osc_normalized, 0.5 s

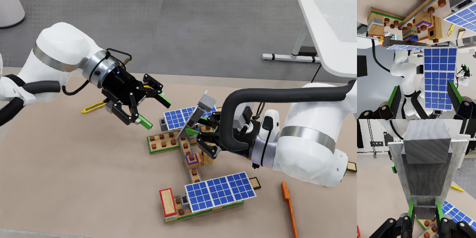R 444 -33 182, 41 89 -18, 91 -40 10, 39. L 446 55 211, -42 -82 -38, 89 -46 0, 83. Camera 7 -29 738, 63 5 -77, 8 -100 0

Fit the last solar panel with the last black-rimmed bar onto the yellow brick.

[-0.089, 0.123, -0.057, -0.128, 0.156, -0.072, 1.00, 0.000, 0.000, 0.000, 0.000, 0.000, 0.000, -0.88]
